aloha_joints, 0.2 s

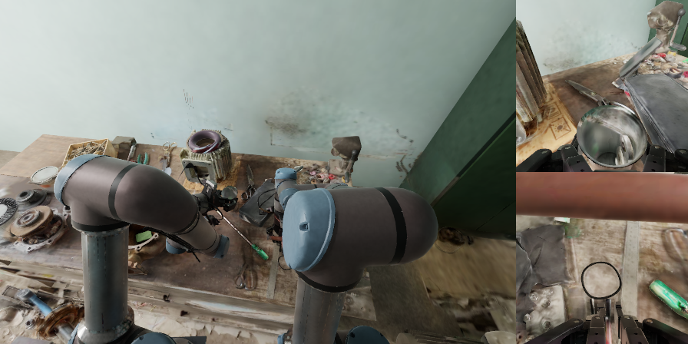R joints 91 -72 118 -108 -88 4, 361 -99 18, -47 2 -88, 5 100 0, 14. L joints 72 -57 132 -218 -110 -164, 574 112 77, 60 -55 -58, -67 -74 0, 66. Camera -56 7 905, 68 -2 -73, -3 -100 0
[1.262, -0.988, 2.310, -3.801, -1.918, -2.871, 0.75, 1.595, -1.262, 2.066, -1.883, -1.537, 0.074, 0.16]

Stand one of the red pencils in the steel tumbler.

[1.262, -0.988, 2.310, -3.801, -1.918, -2.871, 0.30, 1.596, -1.272, 2.076, -1.962, -1.539, 0.077, 0.16]
